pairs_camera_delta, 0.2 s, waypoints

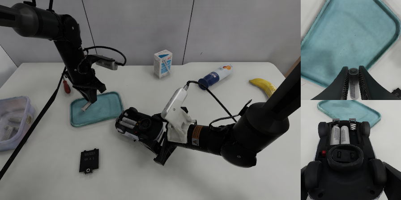R 2 83 458, -76 -1 65, 47 -71 52, 80. L -193 -7 534, 7 73 68, 84 32 -44, 12. Camera 465, 1 -66 -75

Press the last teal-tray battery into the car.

R: position x=+0 y=+0 z=+0 rotation rx=+0.0 ry=+0.0 rz=-0.2 grip=-41 | L: position x=+40 y=+2 z=-28 rotation rx=+3.4 ry=+17.7 rz=+11.3 grip=-12
